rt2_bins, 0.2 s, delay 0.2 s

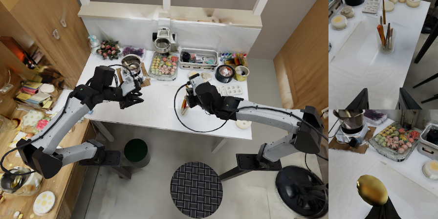R 277 -35 226, 74 46 -49, 53 -85 0, 2. L 216 182 257, 25 -77 -59, -95 -31 -1, 31. Camera -192 50 933, 46 3 -89, 3 -100 -2

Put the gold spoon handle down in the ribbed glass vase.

0 127 128 129 128 127 128 255 128 128 128 128 128 128 172
